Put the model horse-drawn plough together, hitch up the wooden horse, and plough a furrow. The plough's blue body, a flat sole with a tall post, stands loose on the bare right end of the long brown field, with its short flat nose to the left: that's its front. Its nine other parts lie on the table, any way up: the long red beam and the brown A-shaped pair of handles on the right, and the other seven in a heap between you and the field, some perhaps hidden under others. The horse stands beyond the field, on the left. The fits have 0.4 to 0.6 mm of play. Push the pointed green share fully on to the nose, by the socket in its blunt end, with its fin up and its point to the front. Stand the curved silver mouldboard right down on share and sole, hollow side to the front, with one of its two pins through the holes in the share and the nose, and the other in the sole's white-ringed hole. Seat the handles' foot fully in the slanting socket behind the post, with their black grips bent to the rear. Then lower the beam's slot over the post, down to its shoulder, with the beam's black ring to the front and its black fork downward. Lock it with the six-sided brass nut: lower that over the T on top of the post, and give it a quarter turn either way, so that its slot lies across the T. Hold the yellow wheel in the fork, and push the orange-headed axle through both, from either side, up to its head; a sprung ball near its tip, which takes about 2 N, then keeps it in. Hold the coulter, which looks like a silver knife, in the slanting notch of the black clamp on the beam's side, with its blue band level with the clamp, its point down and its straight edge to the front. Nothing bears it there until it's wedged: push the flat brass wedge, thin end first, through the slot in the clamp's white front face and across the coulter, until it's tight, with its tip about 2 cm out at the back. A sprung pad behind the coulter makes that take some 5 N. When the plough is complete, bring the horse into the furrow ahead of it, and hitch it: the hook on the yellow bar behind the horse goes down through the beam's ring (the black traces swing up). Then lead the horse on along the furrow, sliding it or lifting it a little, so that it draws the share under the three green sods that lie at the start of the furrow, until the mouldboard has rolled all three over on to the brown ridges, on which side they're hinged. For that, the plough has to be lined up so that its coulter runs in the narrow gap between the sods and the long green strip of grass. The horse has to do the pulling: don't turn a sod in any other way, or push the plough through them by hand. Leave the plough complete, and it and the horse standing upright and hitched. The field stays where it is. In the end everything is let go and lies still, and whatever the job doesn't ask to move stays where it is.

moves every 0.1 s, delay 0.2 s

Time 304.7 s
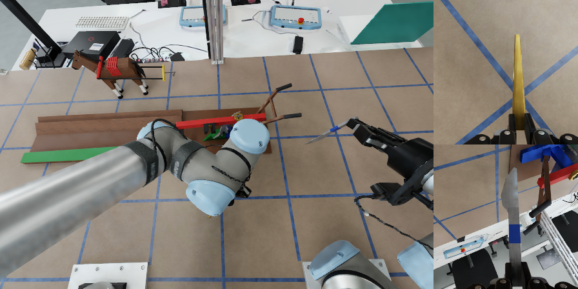C566 R580609312473546584409459492013 L500663279486597482418498557014

L465474543504444498490
L462472545504441498490
L459470546503439498490
L456469546503437498490
L453468545502436497490
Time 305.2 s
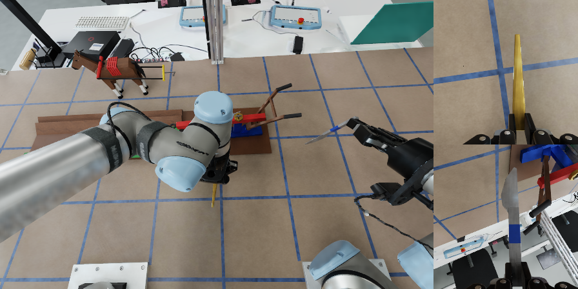C566 R580609312473546584409460492013 L490655292497598482400498506014

L450468544501435497490
L449467542500435497490
L448467541500436496490
L448468538499438496490
L448469535498440495490
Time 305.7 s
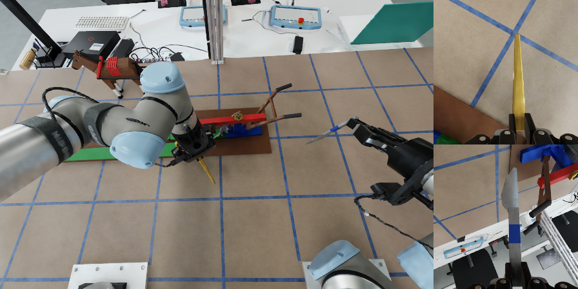C566 R580609312473546584409459492013 L476646305510599487418501443014

L450470532498443495490
L452472528498447495490
L455474525498451495490
L458476521498456495490
L463479518498461495490
